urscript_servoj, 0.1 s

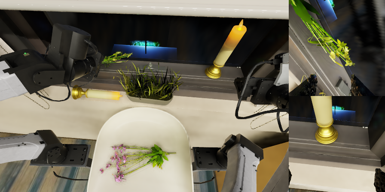R joints -42 28 45 -58 -35 -27, 190 -349 240, 84 1 -54, 1 -100 -1, 94. L joints -40 63 50 -26 -27 -86, 300 158 226, 82 -11 -56, 45 -47 76, 40. Camera -79 -23 573, 54 2 -84, 2 -100 -1
servoj([-0.7356, 0.4924, 0.7824, -1.0058, -0.6147, -0.4654]) # right
rq_move(0) # right
servoj([-0.6979, 1.0909, 0.8708, -0.4482, -0.4664, -1.4977]) # left
rq_move(146) # left

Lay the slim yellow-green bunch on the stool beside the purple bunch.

servoj([-0.5408, 1.1635, 0.8755, -0.5356, -0.3493, -1.7184]) # left
rq_move(149) # left
